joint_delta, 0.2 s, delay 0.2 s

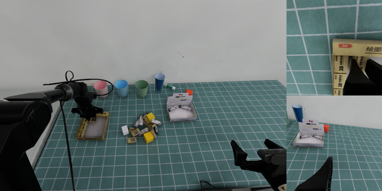R joints -5 1 0 -1 23 -7, 177 -318 177, 93 -10 -35, -5 -99 15, 100. L joints 0 117 -77 1 50 0, 391 301 20, 2 0 -100, -4 -100 0, 20. Camera 25 49 603, 66 -3 -75, -3 -100 1

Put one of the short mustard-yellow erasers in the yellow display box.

L500497499500504500515
